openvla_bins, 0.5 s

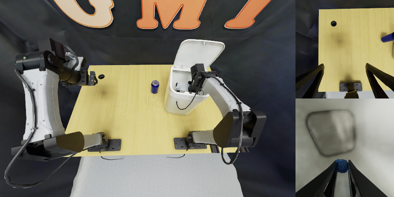R 269 -29 698, 3 26 97, 26 -94 24, 27. L -319 -89 538, -1 4 100, 100 -1 1, 98. Camera 738, 1 -50 -87

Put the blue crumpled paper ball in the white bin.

126 150 154 111 127 118 61 128 128 128 128 128 128 255
